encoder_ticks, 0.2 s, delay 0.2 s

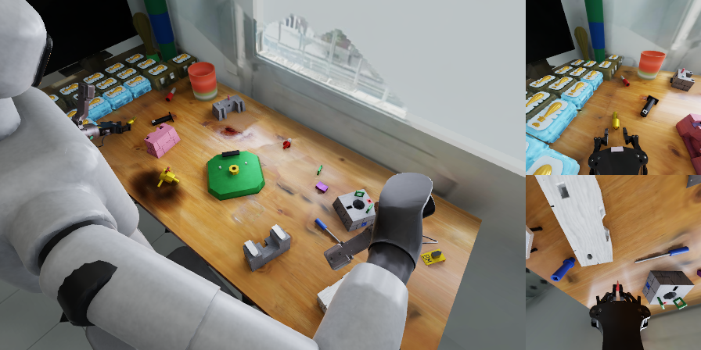R joints 57 68 -64 -78 -36 -53 63, 451 -464 66, 16 -6 -99, 43 90 2, 7. L joints 55 17 -30 -120 -40 14 10, 269 494 26, 78 36 -50, 43 -90 1, 37. Camera 49 -447 735, 45 43 -78, 69 -73 0
2698,2819,1323,1165,1636,1449,2768,7,2670,2239,1711,683,1589,2212,2158,37

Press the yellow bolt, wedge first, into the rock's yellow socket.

2698,2819,1323,1165,1636,1449,2768,0,2644,2253,1718,705,1590,2216,2159,37
